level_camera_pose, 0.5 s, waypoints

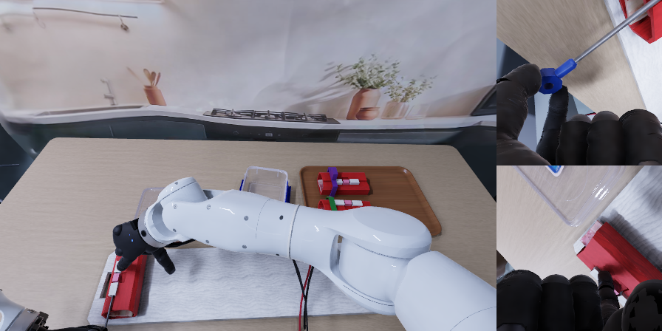R -240 612 301, 13 99 8, 99 -12 -7, 92, tips -44 -95 208, -35 -213 200, -10 -146 111, 0 -145 100, 18 -139 91. L -293 637 70, -3 95 -32, 99 6 8, 21, tips 19 134 200, 17 162 192, -2 137 116, 12 137 103, 26 136 94. Camera 698, 0 72 69, 100 0 0
R440653325513599508599488493092t500500500i500500500m500500500r500500500l500500500 L427659268497595468599506508021t500500500i500500500m500500500r500500500l500500500

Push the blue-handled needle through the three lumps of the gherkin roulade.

R441654325514599508599486493094t501500500 L426659273497595467599506508003
